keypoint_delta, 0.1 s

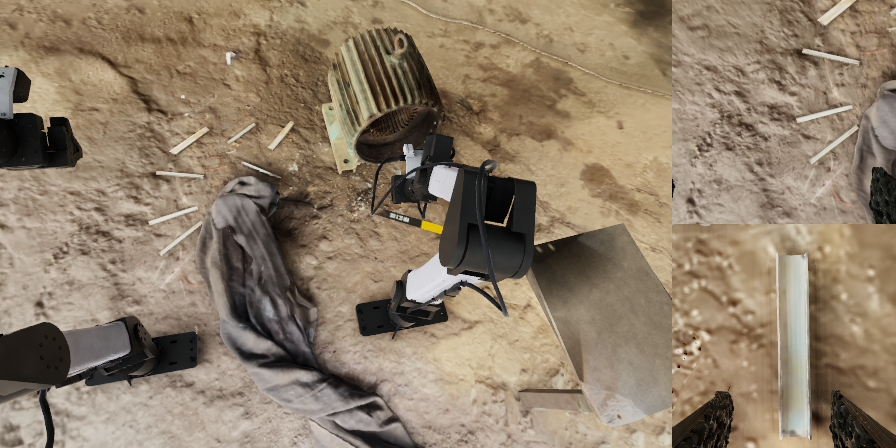R 249 757 457, -7 90 43, 100 3 9, 50. L -391 458 310, -9 89 45, 99 1 17, 94. Camera 778, 9 90 42, 100 -10 0

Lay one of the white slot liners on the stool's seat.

R502496512497499502505496506 L500500500
